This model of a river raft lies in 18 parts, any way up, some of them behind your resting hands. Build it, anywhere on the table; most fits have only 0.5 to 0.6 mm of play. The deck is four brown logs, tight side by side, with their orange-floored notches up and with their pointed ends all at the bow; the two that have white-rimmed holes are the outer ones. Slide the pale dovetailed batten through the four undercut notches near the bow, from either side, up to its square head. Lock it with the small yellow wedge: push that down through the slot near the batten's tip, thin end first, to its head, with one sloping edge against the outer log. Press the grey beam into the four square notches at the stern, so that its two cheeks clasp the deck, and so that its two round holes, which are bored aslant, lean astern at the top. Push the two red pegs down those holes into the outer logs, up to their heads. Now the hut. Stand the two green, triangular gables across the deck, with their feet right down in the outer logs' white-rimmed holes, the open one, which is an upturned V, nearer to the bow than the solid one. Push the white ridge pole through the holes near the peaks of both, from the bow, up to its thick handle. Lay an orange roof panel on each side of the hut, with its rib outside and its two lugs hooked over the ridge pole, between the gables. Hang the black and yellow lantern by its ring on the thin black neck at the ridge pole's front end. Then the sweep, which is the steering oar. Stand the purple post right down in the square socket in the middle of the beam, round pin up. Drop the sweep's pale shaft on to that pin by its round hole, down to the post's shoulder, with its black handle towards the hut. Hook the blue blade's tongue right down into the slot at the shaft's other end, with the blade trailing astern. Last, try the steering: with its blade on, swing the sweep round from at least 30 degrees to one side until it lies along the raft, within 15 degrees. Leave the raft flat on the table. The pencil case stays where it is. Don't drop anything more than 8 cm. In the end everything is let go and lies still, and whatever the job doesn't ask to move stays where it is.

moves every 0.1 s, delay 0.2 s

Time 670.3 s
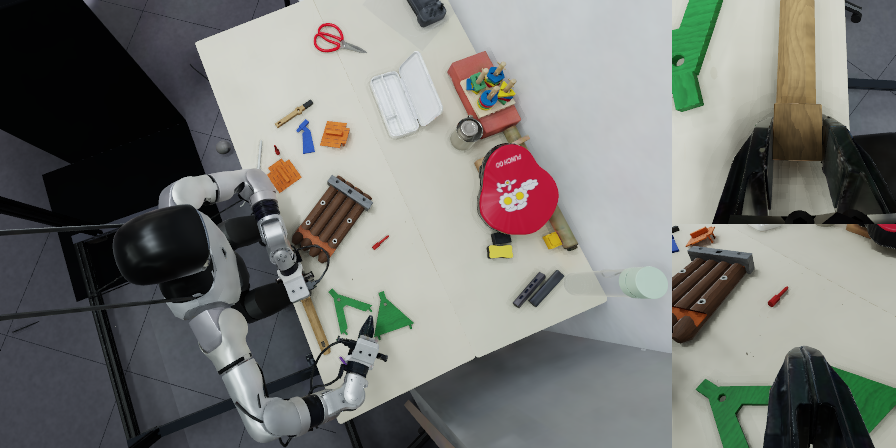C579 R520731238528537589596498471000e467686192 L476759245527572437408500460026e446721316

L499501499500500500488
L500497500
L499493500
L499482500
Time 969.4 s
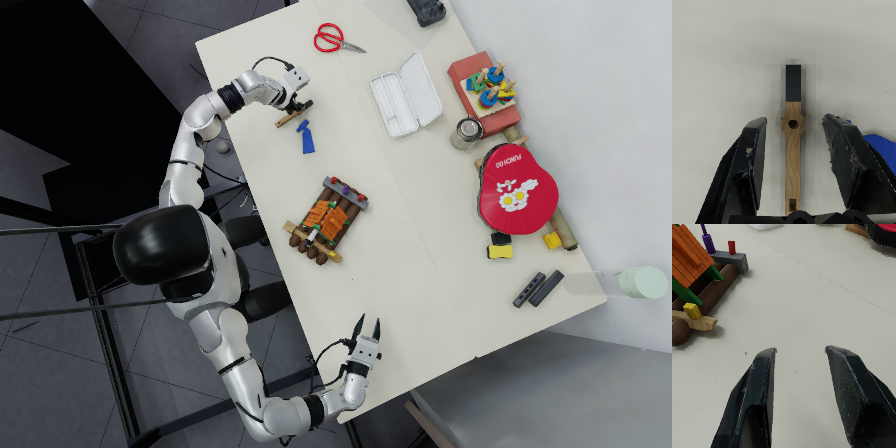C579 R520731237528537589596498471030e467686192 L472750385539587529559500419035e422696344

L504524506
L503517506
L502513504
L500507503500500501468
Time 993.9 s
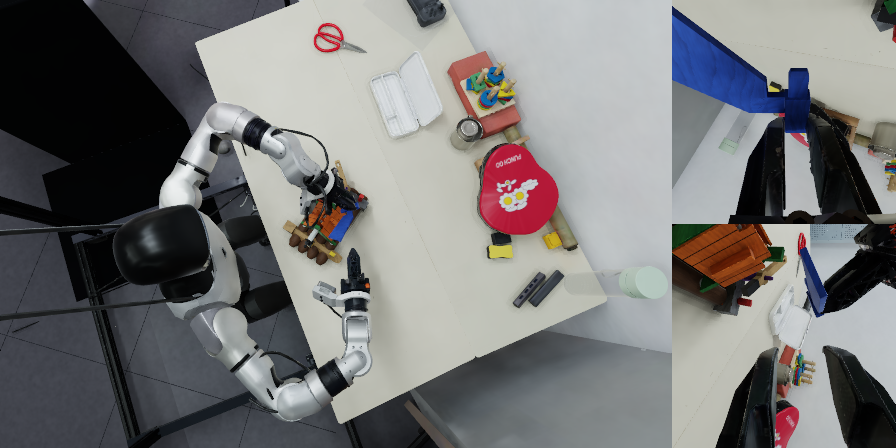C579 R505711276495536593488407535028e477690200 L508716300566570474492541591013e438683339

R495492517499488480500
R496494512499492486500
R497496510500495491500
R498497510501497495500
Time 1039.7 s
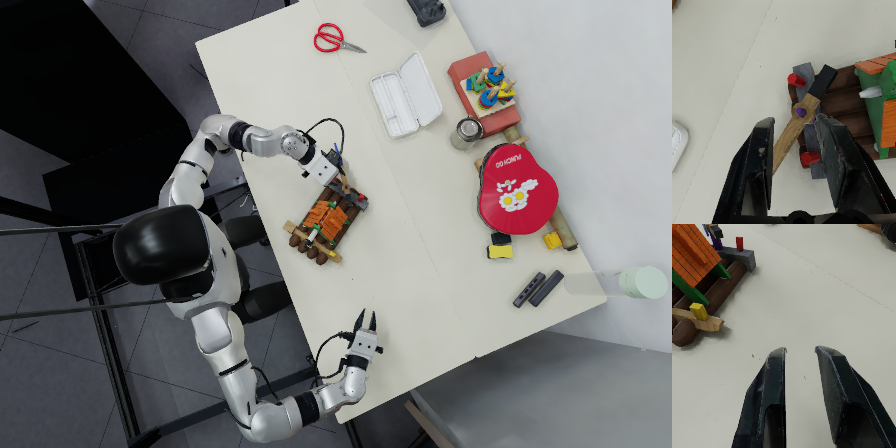C579 R519732239527538589596498472018e462694189 L500727319561574471432530433026e430701341

R501500496 L509496498511511513500
R500500497 L508500499511511514500
R500500497 L507501501512511514500
R500500497 L507501501512511514500
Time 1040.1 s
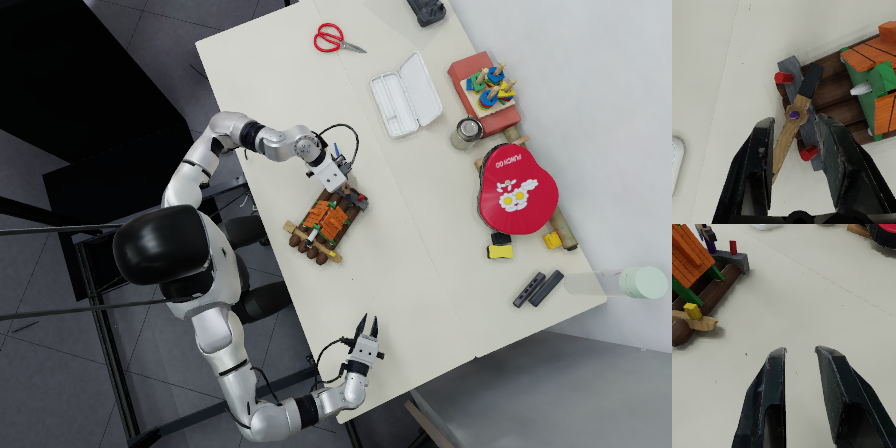C579 R520731238528537589596497471018e462694189 L501727316544585472419524447026e438695339

R500501497 L507500501512512514500
R500501498 L507500502512512513500
L507500504512512513500
L507499504512511513500
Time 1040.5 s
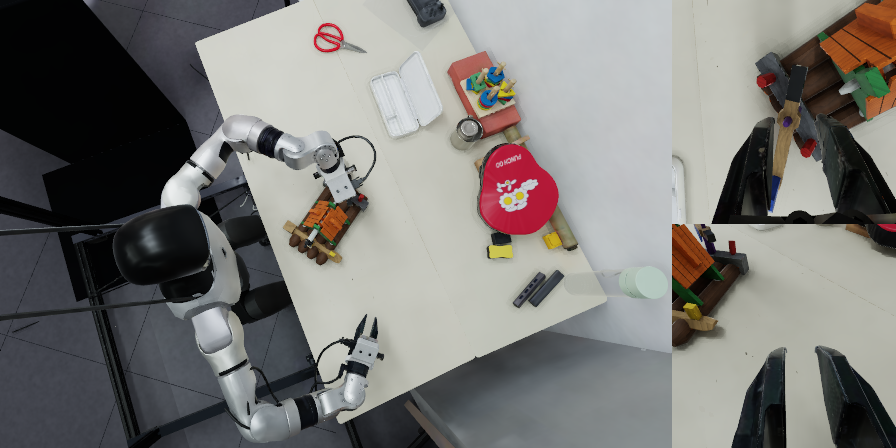C579 R520731237528537589596498470018e462694189 L502729313522595477407514465026e446689333

L506500505510509510500
L505501507508507508500
L505501507507505506500e511488483
L506497505505503503500e508488488
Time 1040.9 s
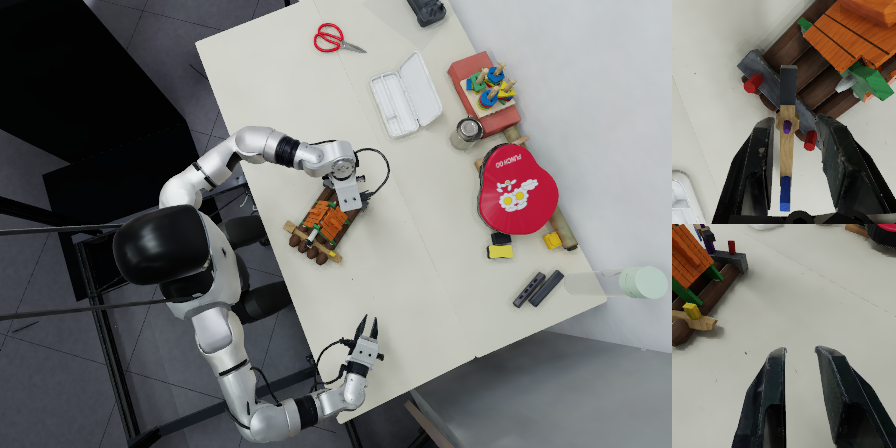C579 R520731237528537589595498470018e462694189 L502731313505599485402502480026e453687327

L504495505
L504495504
L504493502
L505492502501499497500
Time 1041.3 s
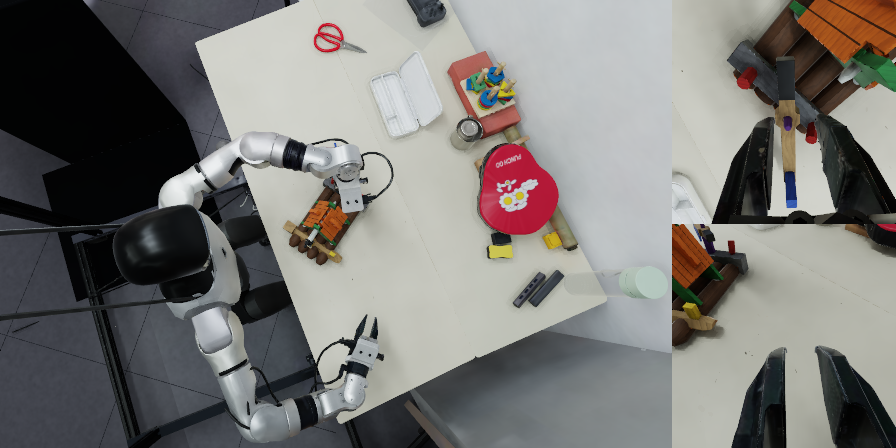C579 R520731237528537589595498470018e462694189 L503732313499599490401498484026e455685324

L505492502501499497500
L504494502
L503496502
L502497501
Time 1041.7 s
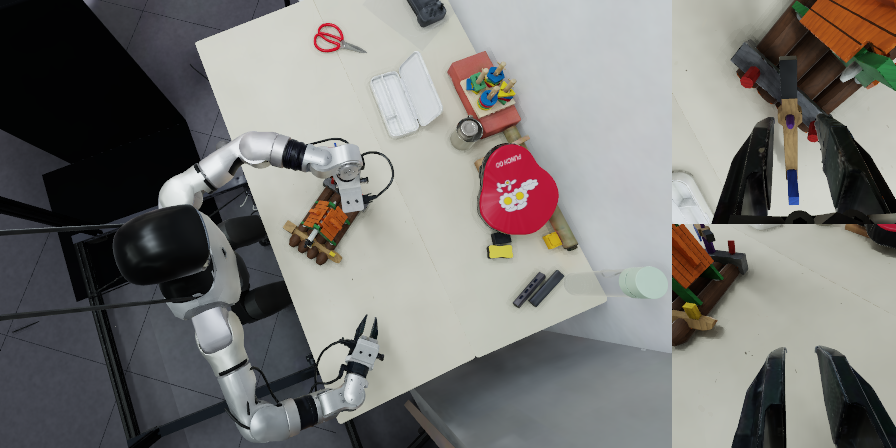C579 R520731237528537589595498470018e462694189 L503731314501599490401499484026e455685323

L501498501
hold
hold
hold
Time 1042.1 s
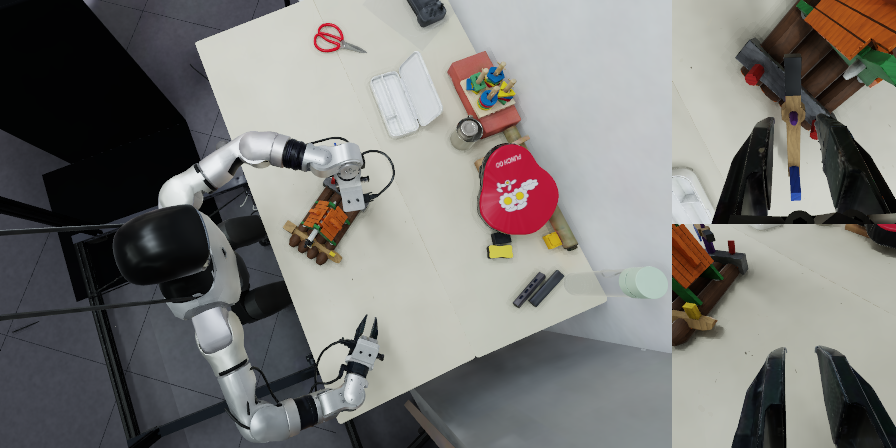C579 R520731237528537589595498470018e462694189 L504731314502600490401500483026e455685323

L501507499501499500500
L501514498
L501519498502498500500
L500522499503498500500
L500519499503498500500
L499517500
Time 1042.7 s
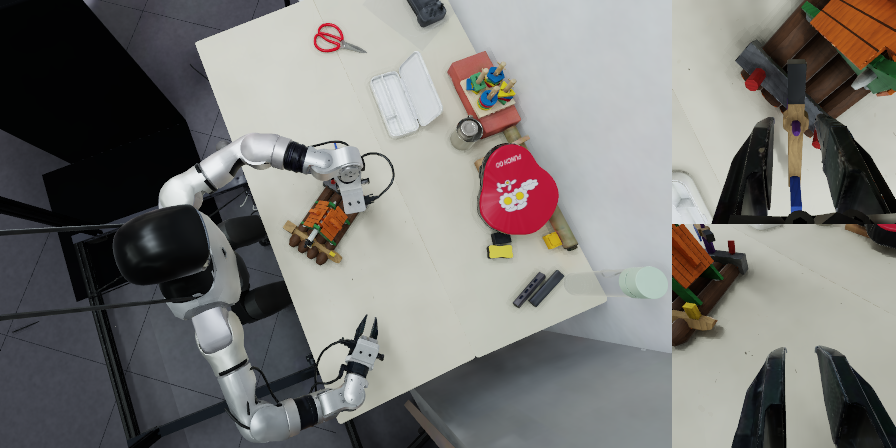C579 R520731237528537589595498470018e462694189 L505735313503600491402501480026e455686323

L499515500e502501497
L499516500e502501497
L498512498500501502488
L498507498500501502488
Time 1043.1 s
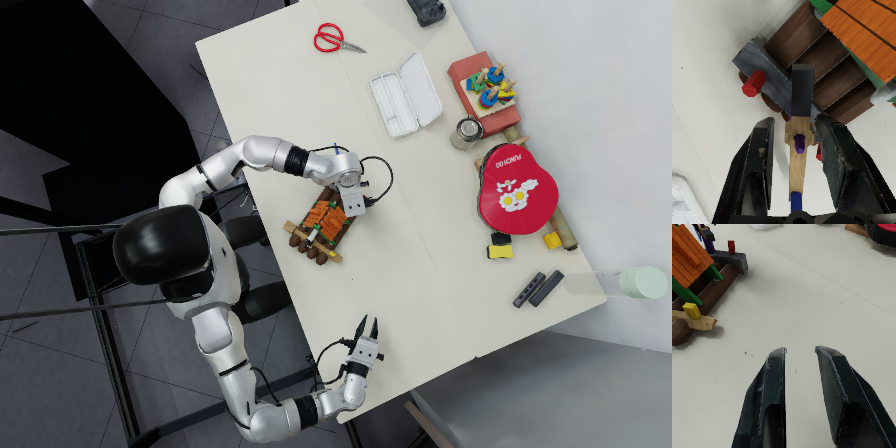C579 R520731237528537589595498470018e462694189 L505740313504600494402502479026e456688323

L499504500500500501493
L499503500
L499502500
L498502500
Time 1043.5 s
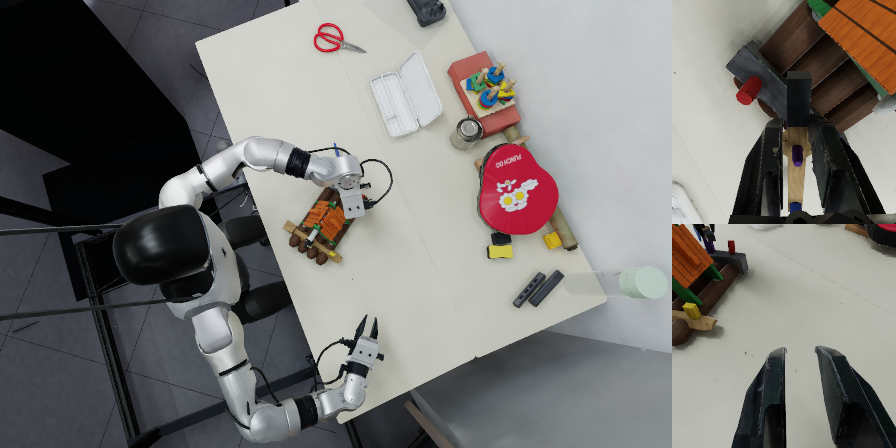C579 R520731237528537589595498470018e462694189 L505742313503600494402502480015e456688322

L497502499500507501500
L496502499500515501500
L496501500500520501500
L496501501501522500500
L496500502501522500500
L496500503501522500500
